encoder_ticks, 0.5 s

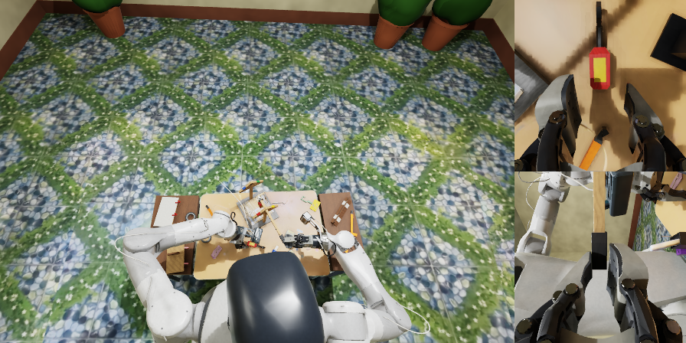R joints -92 -35 67 -100 48 -11 68, 296 -110 201, 0 100 1, 0 1 -100, 14. L joints 27 -51 11 -97 46 -34 -26, 317 53 48, -11 -50 -86, -98 22 -1, 43. Camera 40 28 1324, 46 -1 -89, 3 -100 2
996,1653,2814,906,2595,1920,2823,14,2353,1467,2174,941,2568,1658,1753,43

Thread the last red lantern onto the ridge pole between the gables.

996,1653,2814,906,2595,1920,2823,0,2390,1407,2182,1001,2585,1692,1761,41
